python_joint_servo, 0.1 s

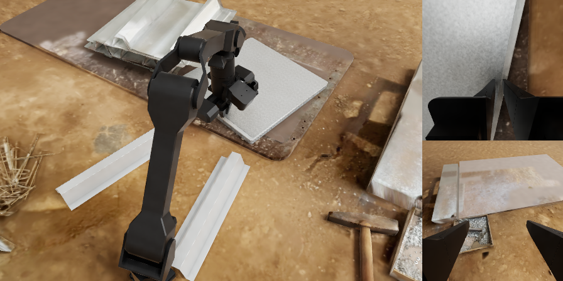R joints 0 69 74 -44 1 -1, 351 -257 294, 77 -3 -64, -2 -100 2, 86. L joints 25 128 103 -61 2 111, 407 431 40, 8 0 -100, -100 -5 -8, 11. Camera -114 -11 723, 47 44 -76, 68 -73 0
right.servo_j([-0.008, 1.209, 1.287, -0.768, 0.023, -0.013])
right.gripper.move(0.086)
left.servo_j([0.430, 2.232, 1.790, -1.061, 0.031, 1.945])
left.gripper.move(0.011)

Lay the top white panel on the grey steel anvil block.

left.servo_j([0.422, 2.242, 1.801, -1.060, 0.034, 1.938])
left.gripper.move(0.012)
